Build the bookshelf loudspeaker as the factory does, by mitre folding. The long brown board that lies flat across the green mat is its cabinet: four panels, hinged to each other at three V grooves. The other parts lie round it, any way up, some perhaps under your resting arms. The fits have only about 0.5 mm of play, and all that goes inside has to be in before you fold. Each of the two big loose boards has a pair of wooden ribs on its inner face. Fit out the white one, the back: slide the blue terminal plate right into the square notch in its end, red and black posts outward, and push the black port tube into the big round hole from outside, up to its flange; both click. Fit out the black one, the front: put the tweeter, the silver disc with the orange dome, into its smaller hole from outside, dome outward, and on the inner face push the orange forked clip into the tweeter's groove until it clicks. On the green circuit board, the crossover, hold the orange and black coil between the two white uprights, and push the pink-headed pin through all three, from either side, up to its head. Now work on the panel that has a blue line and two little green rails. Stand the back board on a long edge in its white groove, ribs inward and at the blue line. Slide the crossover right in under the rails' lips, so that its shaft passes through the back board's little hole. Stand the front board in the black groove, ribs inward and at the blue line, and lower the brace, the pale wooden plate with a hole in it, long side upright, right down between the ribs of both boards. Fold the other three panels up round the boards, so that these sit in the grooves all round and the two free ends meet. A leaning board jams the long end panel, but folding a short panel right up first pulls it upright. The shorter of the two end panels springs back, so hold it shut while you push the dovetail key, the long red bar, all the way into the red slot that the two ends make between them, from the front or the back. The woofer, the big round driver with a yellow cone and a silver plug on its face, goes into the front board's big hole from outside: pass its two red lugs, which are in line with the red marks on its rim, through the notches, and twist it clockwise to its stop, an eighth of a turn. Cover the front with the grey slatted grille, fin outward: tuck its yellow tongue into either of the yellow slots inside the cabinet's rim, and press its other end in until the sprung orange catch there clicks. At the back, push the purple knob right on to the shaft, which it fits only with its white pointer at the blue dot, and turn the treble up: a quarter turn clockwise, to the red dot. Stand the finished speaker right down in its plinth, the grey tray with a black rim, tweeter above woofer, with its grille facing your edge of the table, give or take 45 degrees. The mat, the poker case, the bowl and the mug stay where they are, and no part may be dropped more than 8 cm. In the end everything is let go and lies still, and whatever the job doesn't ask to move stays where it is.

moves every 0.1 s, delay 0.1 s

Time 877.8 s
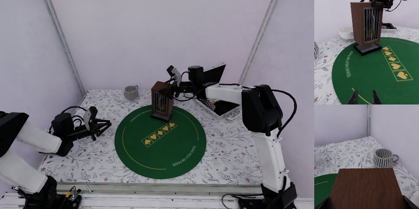C540 R505613420411525538540499592086 L442633374582516556557499418018

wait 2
R499504499
R498507498498501500490
R496510497
R498510498
R499514499
R500518498497501499490
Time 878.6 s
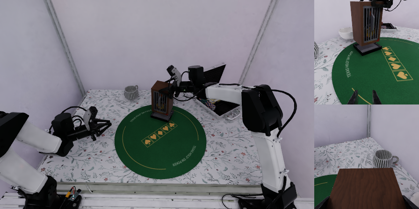C540 R505612420411524539539498592086 L442633374582516556557499418018

R500521498496501499490
R500524498496501499490
R500527498495501499490
R500527498495501498490
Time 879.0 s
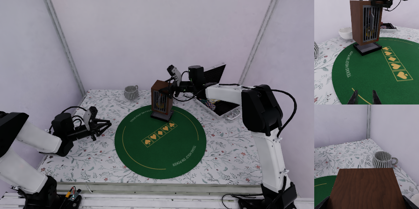C540 R505612420411523539539497592086 L442633374582516556557499418018

R500526498494501498490
R500525498494501498490
R500525498494501498490
R500525498494501498490
R500525498494501498490
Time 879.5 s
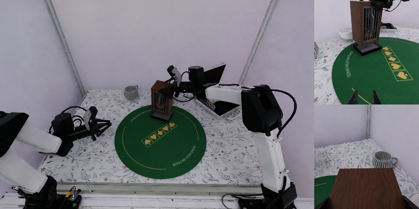C540 R505612420411523539539497592086 L442633374582516556557499418018

R500524498495501498490
R500520499496501498490
R499514500497501499490
R498507501
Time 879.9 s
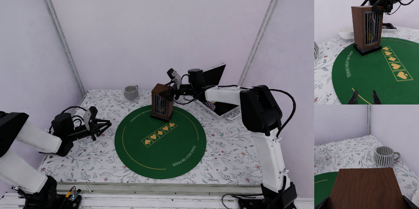C540 R505618419411526538540501592086 L442633374582516556557499418018

hold
R498497500
R499497499
R499497499
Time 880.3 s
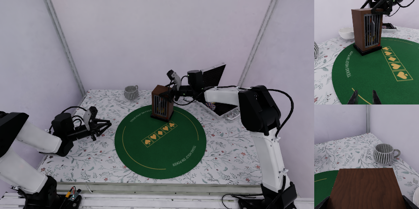C540 R505619420412526539541501591086 L442633374582516556557499418018

R499497499
R499498499
R500498499
R500497500
R500498500
R500498500
R500499500
R500500501
R500501501
R500502501
R500503501
R500505501
R500507501
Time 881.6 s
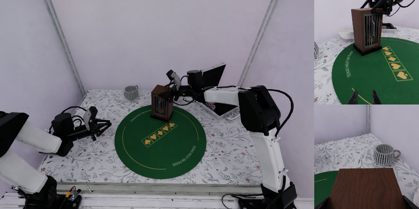C540 R505619419412526539540501591086 L442633374582516556557499418018

R500508501
R501510501
R501512501
R501513501
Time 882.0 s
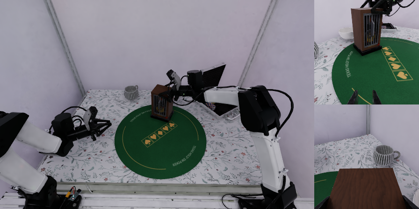C540 R505618419411525539540500591086 L442633374582516556557499418018

R500513501
R500512501
R500511501
R501510501
